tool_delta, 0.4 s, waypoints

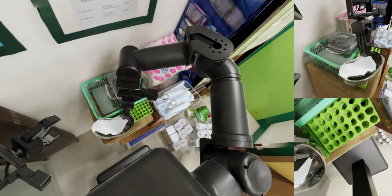R 14 660 192, -1 94 -35, -1 -35 -94, 21. L -233 533 95, 46 51 73, -28 86 -43, 88. Camera 750, 16 91 39, 98 -18 0

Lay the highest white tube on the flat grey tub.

R520497464504490542522 L500500500500500500500
